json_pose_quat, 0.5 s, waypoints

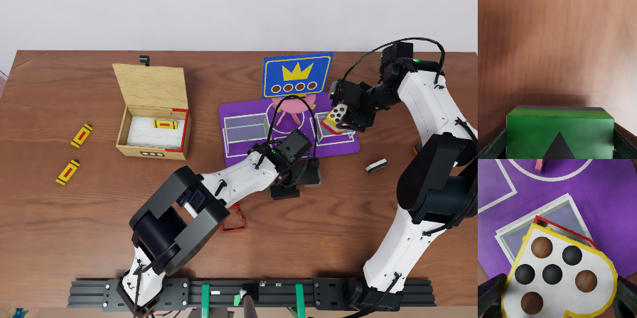R 458 -261 103, 18 30 -94, 93 -36 6, 69. L 279 -110 30, 4 -38 -92, -100 -6 -2, 58. Camera 67 36 793, 35 -1 -94, 0 -100 1
{"right": {"position": [0.458, -0.261, 0.103], "rotation": [0.073, -0.807, -0.563, -0.162], "gripper": 0.069}, "left": {"position": [0.279, -0.110, 0.030], "rotation": [0.127, 0.714, -0.672, 0.150], "gripper": 0.058}}

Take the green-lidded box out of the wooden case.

{"right": {"position": [0.458, -0.261, 0.106], "rotation": [0.069, -0.807, -0.564, -0.163], "gripper": 0.028}, "left": {"position": [0.270, -0.106, 0.015], "rotation": [0.126, 0.707, -0.683, 0.134], "gripper": 0.017}}
